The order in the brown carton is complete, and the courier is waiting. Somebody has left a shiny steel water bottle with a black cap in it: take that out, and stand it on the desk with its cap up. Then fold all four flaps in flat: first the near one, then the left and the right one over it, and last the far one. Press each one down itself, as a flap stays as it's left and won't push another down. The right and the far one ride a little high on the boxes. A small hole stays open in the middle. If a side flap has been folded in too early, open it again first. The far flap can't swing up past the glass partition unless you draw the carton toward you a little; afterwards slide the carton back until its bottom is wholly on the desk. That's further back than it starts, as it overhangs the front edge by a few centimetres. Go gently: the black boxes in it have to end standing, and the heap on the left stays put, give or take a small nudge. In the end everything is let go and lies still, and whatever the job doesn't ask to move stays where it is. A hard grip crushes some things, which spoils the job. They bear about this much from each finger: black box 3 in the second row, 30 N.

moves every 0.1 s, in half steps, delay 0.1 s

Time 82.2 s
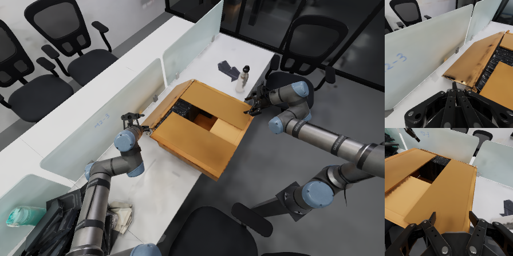C559 R574713417436574523518486597087 L426716382491576564599500514000

L496540507511530499500
L496542507511532499500
L496544507513534498500
L495540506511532499500
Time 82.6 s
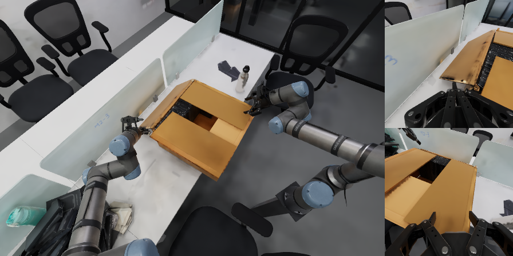C559 R574713417436574523518486597087 L425721383500573568600499502000

L495540506511532499500
L495542506511534499500
L496544507513536498500
L498540506511530499500
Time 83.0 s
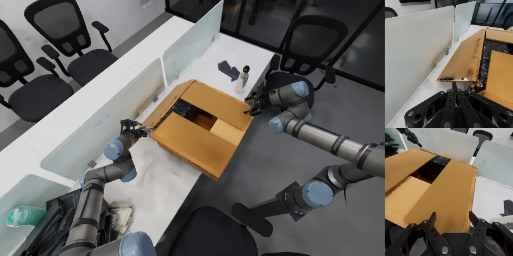C559 R574713417436574523518486597087 L425726384510570571599498488000

L498540506513532498500
L496542507513532498500
L496544507513534498500
L495540506511530499500
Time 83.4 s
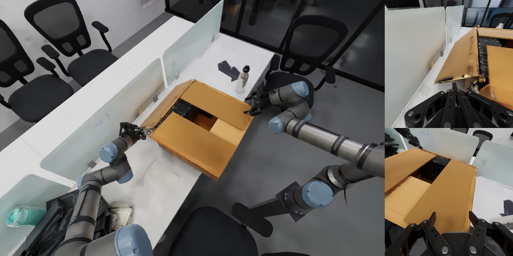C559 R574713417436574523518486597087 L425731385520566572597498474000

L498540509510528498500
L499538513510524498500
L501542514508522499500
L501542517508520499500
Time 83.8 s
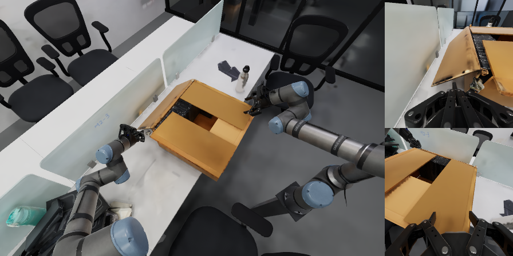C559 R574713417436574523518486597087 L424735385529563572593499464000

L504542520507516498500
L507540522506510500500
L510540525504506498500
L512538526
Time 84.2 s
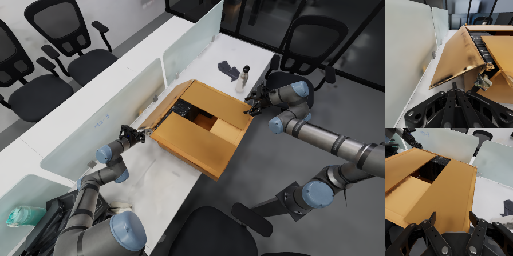C559 R574713417436574523518486597087 L425740388535561571590499457000

L515538529
L515538529
L515538529
L515538529503498500500
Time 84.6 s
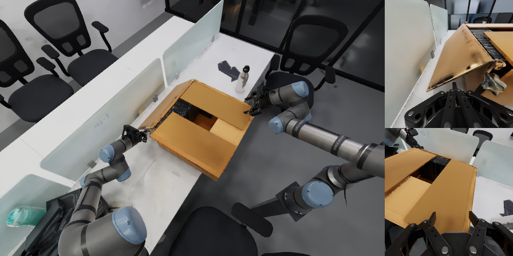C559 R574713417436574523518486597087 L426746391536560572590499455000

L509522532504500498500
L505506534507500498500
L500496530507500498500
L496480523507502498500
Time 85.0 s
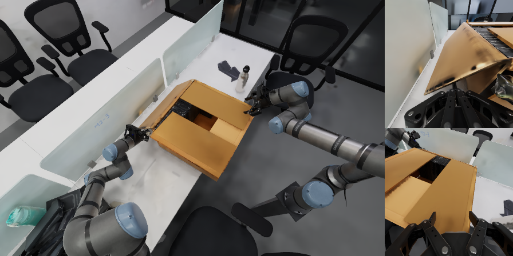C559 R574713417436574523518486597087 L428749394536559572590500456000

L493470517507502498500
L490462515508502497500
L487456512507502495500
L485454511507502495500
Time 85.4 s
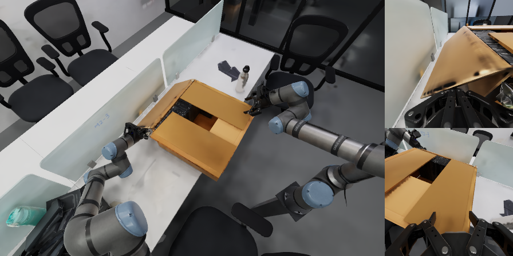C559 R574713417436574523518486597087 L427746397537556574589500455000

L486452509507502495500
L486448509507502498500
L486444509507502498500
L488444508507504498500
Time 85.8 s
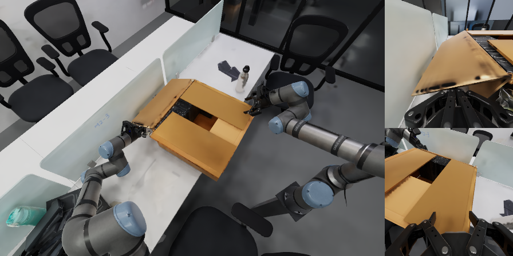C559 R574713417436574523518486597087 L426741399539554575589499454000

L492444506507504498500
L493442505506504500500
L495442503504504498500
L499442502
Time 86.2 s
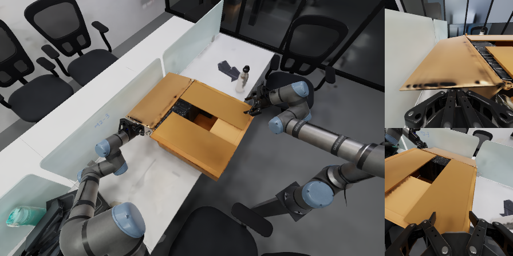C559 R574713417436574523518486597087 L425736399540552575588499453000

L500442500503504500500
L501442498503504500500
L504444498503506500500
L505444497503506500500
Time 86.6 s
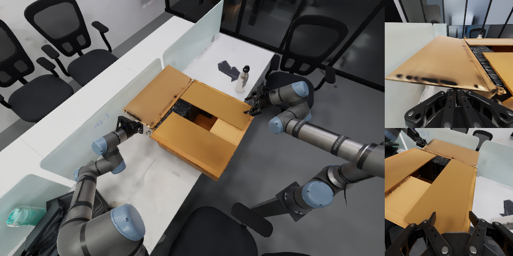C559 R574713417436574523518486597087 L425729399542551575588499452000

L507444495503506500500
L508444494502506501500
L508444494502506501500
L512446492502506501500
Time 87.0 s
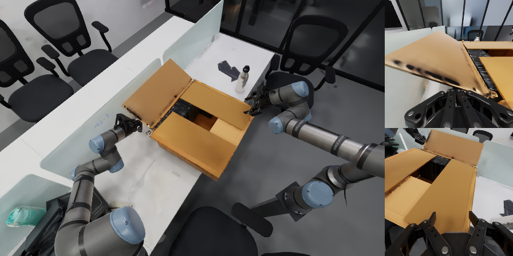C559 R574713417436574523518486597087 L425724399544551574586499450000

L516446490500508500500
L519448487499508502500
L522450487499510502500
L527454484497510503500
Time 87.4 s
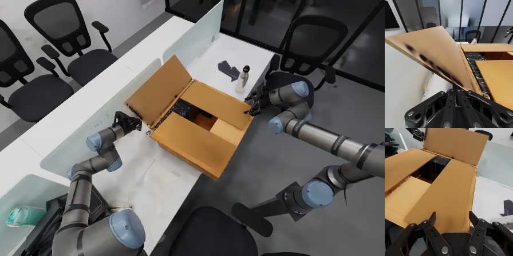C559 R574713417436574523518486597087 L427719398545551573585499448000

L530458481497510503500
L534460479497512503500
L535462478497512503500
L537468476497512503500
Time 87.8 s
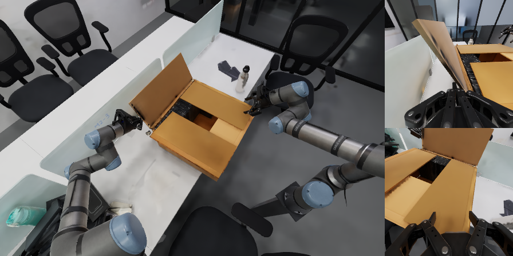C559 R574713417436574523518486597087 L430713396548553570583499444000

L540472476496512505500
L541474475496512505500
L541478475495512506500
L541482475495512506500
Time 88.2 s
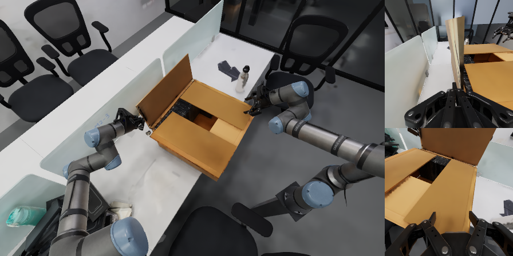C559 R574713417436574523518486597087 L434710394551554567580500440000

L544486475495512506500
L544490475493512508500
L544492475492512506500
L545498476492510506500
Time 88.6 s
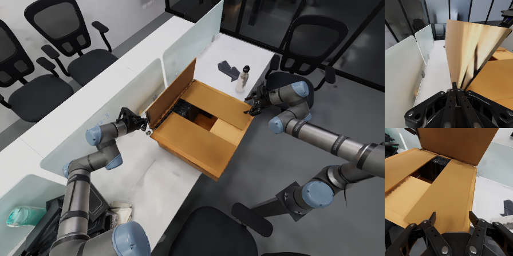C559 R574713417436574523518486597087 L439709391553557563577500436000

L545502476491510508500
L545504476492510509500
L545506476492510509500
L545508476492508509500
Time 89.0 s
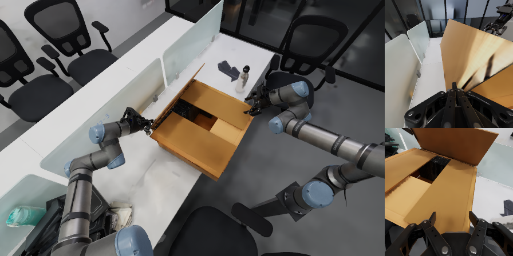C559 R574713417436574523518486597087 L445709388554561558574500432000

L544510477492508509500
L544512477492506509500
L544512477492506509500
L543514479491506511500
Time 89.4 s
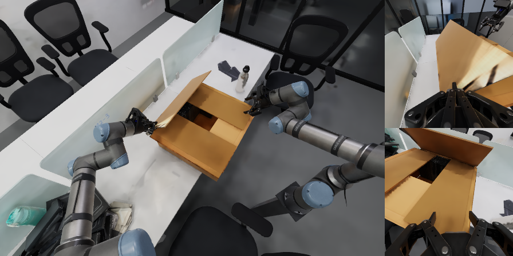C559 R574713417436574523518486597087 L450710385553565554571500430000

L544516480489504509500
L543516482489504509500
L543518482489502509500
L543518482491502511500
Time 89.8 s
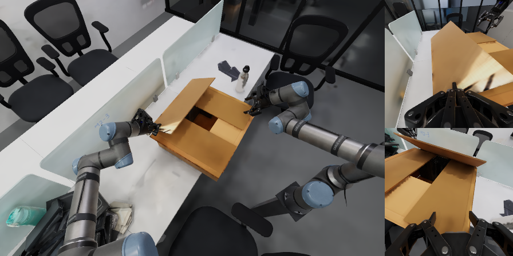C559 R574713417436574523518486597087 L455712383552569551570500429000

L541520483491502511500
L541522480491500511500
L540522482491500511500
L534524485492500509500
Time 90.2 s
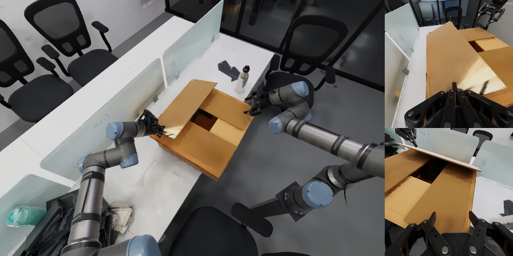C559 R574713417436574523518486597087 L460715381549573547570500428000

L528524487493500508500
L519526490496500505500
L512528492
L507522495
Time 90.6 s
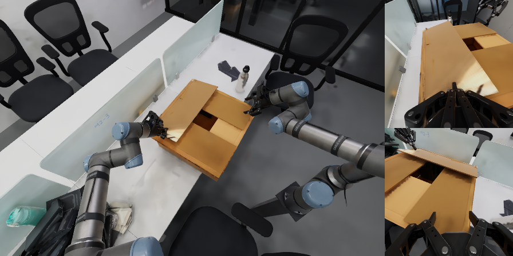C559 R574713417436574523518486597087 L464718379547576545570500428000

L504516498
L501512498
L501508498
L500494497500500500540
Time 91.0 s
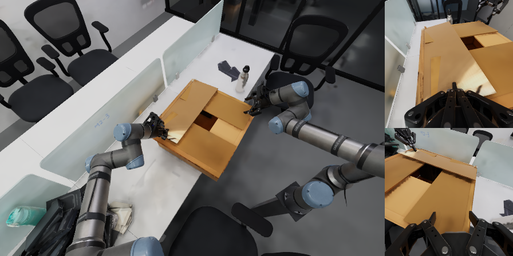C559 R574713417436574523518486597087 L464720379546576545570500428000

L498480496500500500540
L498468496500500500540
L497460495500498500540
L491454492502496501540
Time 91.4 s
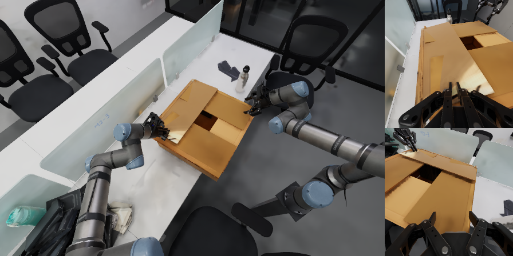C559 R574713417436574523518486597087 L464719378546577544570499428023

L486454488502494501540
L482454484500494500540
L482456481500494500540
L480458477500494500532
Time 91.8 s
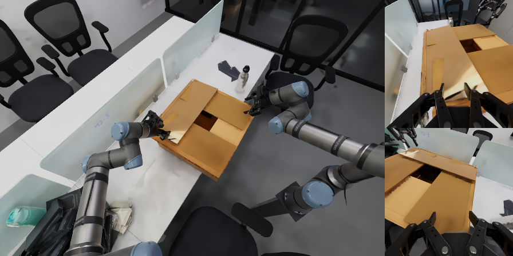C559 R574713417436574523518486597087 L464714378545577545571500429055

L479460476500492500517
L479460476500492500508
L479460476500492500507
L479460476500492500500
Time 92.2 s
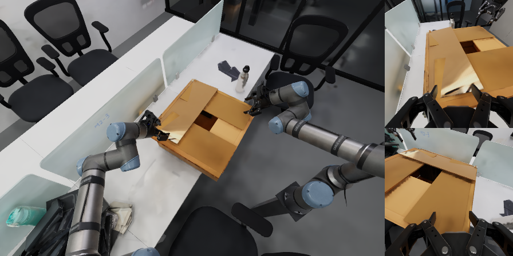C559 R574713417436574523518486597087 L461710375544577546573500431087

L479460476500492500500
L477460475500492500500
L479462476500492500500
L483470483500494500500
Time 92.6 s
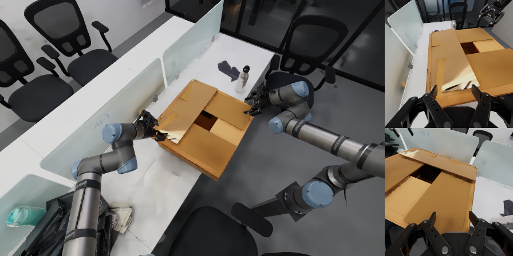C559 R574713417436574523518486597087 L459705372543577548575499434087

L489478488
L492486493
L495492496
L497494497
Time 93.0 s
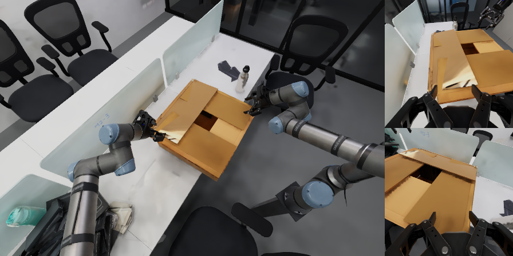C559 R574713417436574523518486597087 L457702370542577549576499435087

L497496497
hold
hold
hold
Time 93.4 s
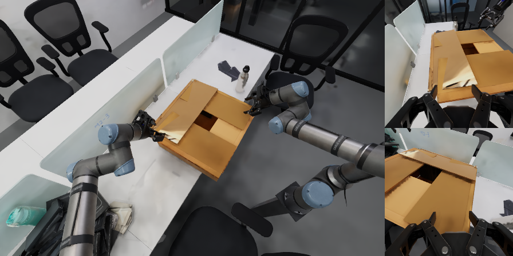C559 R574713417436574523518486597087 L457702370542577549577499436087

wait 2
R498502485
R494504447494504500500
R490512390489508498500
R492524336484514497500
R502540294481520497500
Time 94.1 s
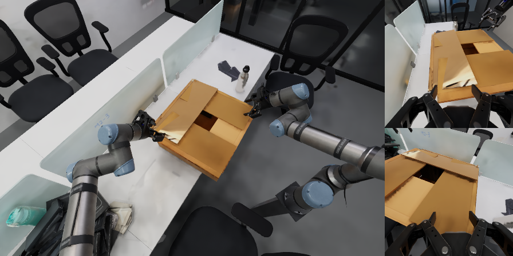C559 R574713413436574522519487597087 L457701370542577549577499436087

R518556276479524497500
R533568284480524498500
R540570312482522500500
R539562359487518499500
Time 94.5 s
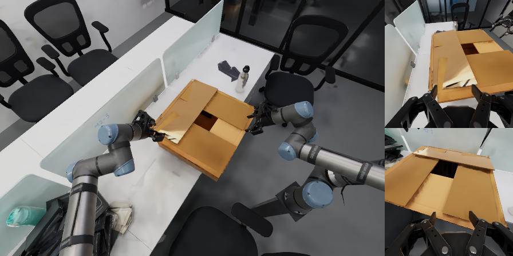C559 R574718388439577521527494596087 L457701370542577549577500436087

R528544408492512501500
R519528448494508500500
R510516474
R503508487
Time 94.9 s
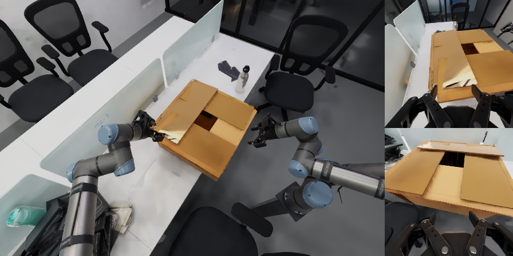C559 R578724372441578522533499594087 L457702370542577549577499436087

R502504494
hold
hold
hold
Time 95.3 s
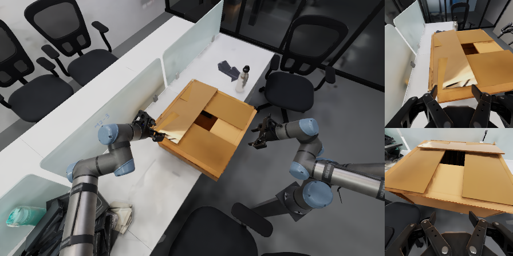C559 R579725371441578521534500594087 L457702370542577549576499436087

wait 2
R493510502500506497500
R489522504498514496500
R485530505498518493500
R482538505497524492500
R480540504497526492500
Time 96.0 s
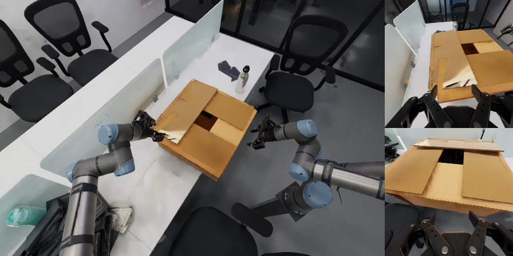C559 R578727371443579524538500592087 L457702370542577549576499436087

R480540504497526492500
R476536509497524495500
R472532513497520495500
R471526515498516496500
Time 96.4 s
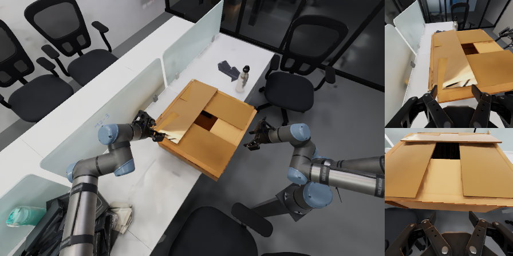C559 R576732372448581528548500588087 L457702370542577549576499436087

R470518516498512496500
R469510518498508499500
R471504517
R473502516
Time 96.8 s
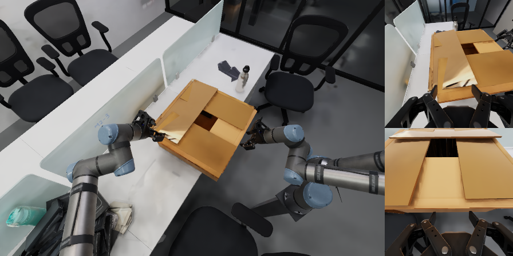C559 R572735373451582530553500585087 L457702370542577549576499436087

R473500516
R473498519
R467498522
R465498525
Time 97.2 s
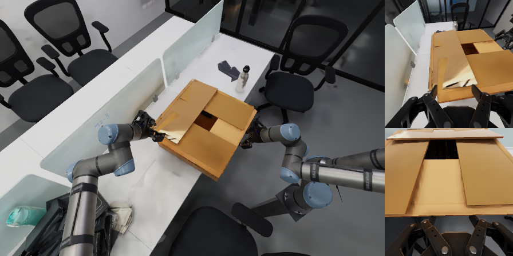C559 R569735375452582530553500585087 L457702370542577549576499436087

R461496527
R459496528
R458496527
R458496527
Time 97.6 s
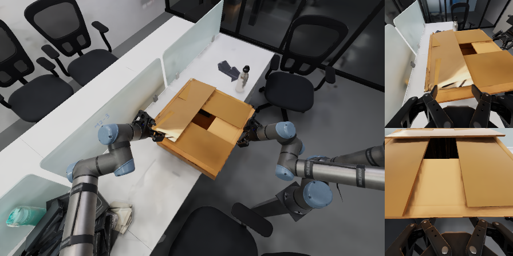C559 R566736377452582530554500584087 L457702370542577549576499436087

R458494527
R456494528
R459494528
R458496530
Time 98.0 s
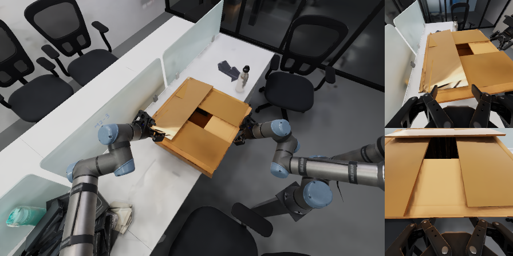C559 R560736381452582530554500584087 L457702370542577549576499436087

R456496528
R458496527
R456496528
R456496528
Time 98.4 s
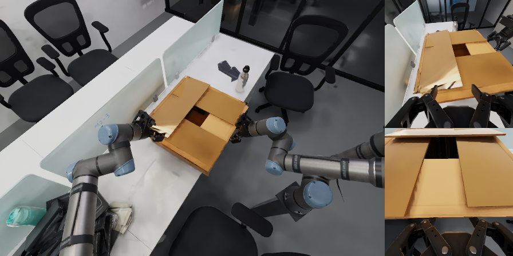C559 R555736384452582530554500584087 L457702370542577549576499436087

R459496528
R458496530
R458496530
R459496528
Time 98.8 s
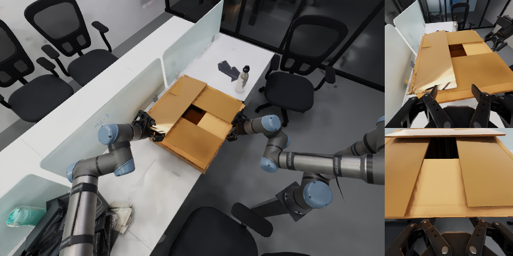C559 R551736386452582530553500584087 L457702370542577549576499436087

R500500500
R500500500
R507498495
R510500495
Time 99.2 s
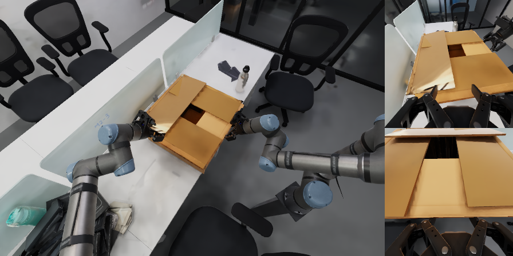C559 R550736387452582530554500584087 L457702370542577549576499436087

R505500497
hold
hold
hold
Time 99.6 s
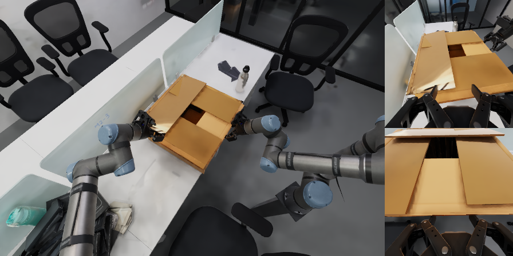C559 R551736387451582530554500584087 L457702370542577549576499436087

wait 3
R495496503
R490494505
R484494510
R481494513
R477494514
R476492516
R474492517
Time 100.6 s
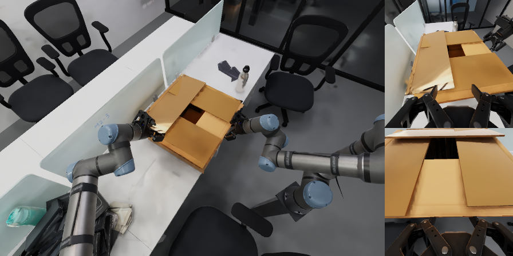C559 R549735387452582530554500584087 L457702370542577549576499436087

R473494519
R469494520
R467494522
R467494522
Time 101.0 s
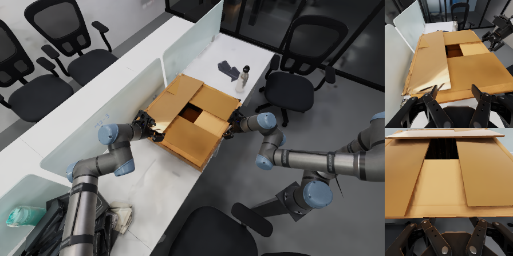C559 R546735389452582530554500584087 L457702370542577549576499436087

R467494522
R467496522
R467496522
R467496522
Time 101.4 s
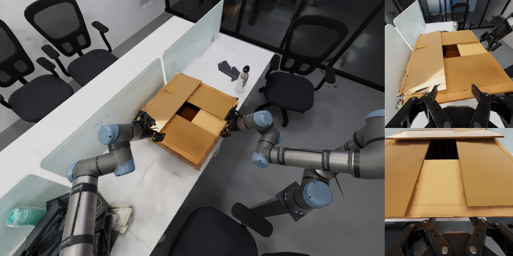C559 R542734392452582530554500584087 L457702370542577549576499436087

R467496522
R467496522
R470498522
R481504515
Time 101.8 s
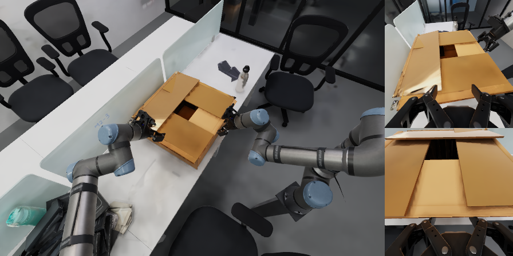C559 R538734394452582530554500584087 L457702370542577549576499436087

R491510508
R507510498
R519506490
R529504483
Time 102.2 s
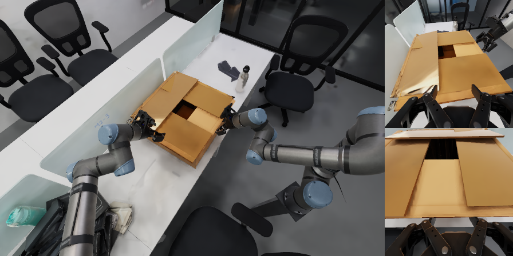C559 R537735395452582530554500584087 L457702370542577549576499436087

R535500478
R540494476
R538492475
R535482478
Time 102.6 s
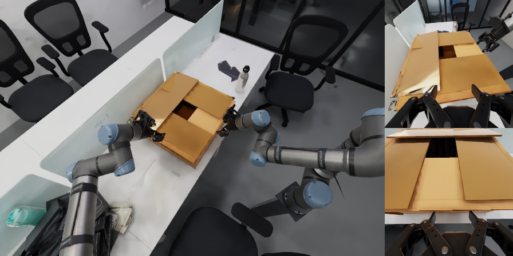C559 R541735393451582530554500584087 L457702370542577549576499436087

R533476478
R529470483
R526466483
R524462484
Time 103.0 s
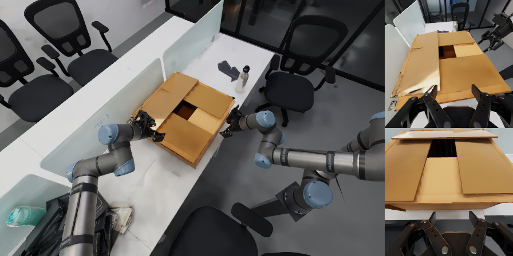C559 R545732390451582531554500584087 L457702370542577549576499436087

R523462486
R523460486
R522460487
R522460487
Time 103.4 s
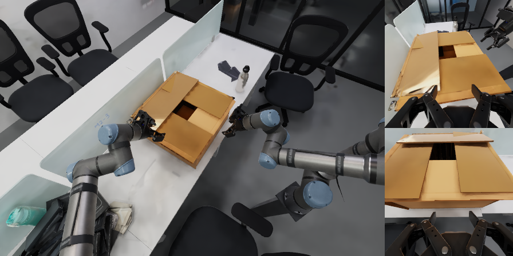C559 R548727388451582531554500584087 L457702370542577549576499436087

R522460487
R520458486
R520456486
R515466489
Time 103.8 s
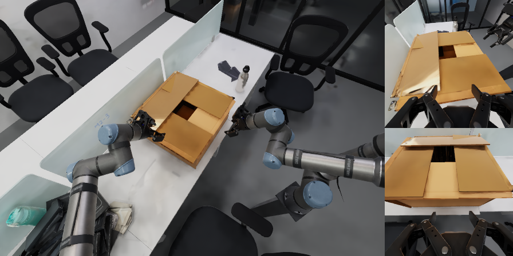C559 R550723387451582530554500584087 L457702370542577549576499436087

R511476494
R505486497
R503492500
hold
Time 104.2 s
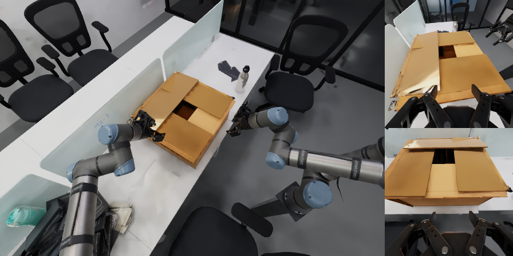C559 R552719386451582530554500584087 L457702370542577549576499436087

hold
hold
hold
hold
